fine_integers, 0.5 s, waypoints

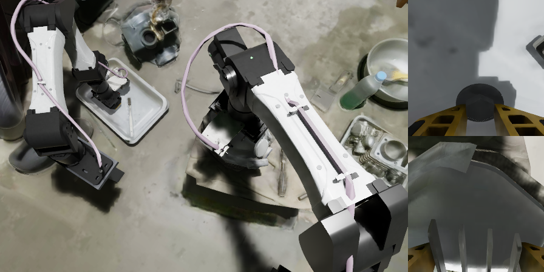R 250 17 463, 2 -2 -100, 14 99 -2, 65. L 221 510 19, -2 -1 -100, -10 -99 1, 21. Camera 39 -24 1064, 23 14 -96, 52 -85 0
25045,1680,46269,2131,31169,-261,6532,22071,50989,1869,31296,-1578,-248,2106

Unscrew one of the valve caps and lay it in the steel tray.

24693,1890,46372,1726,31331,-79,2425,22512,51349,2326,31302,-1585,-223,3748
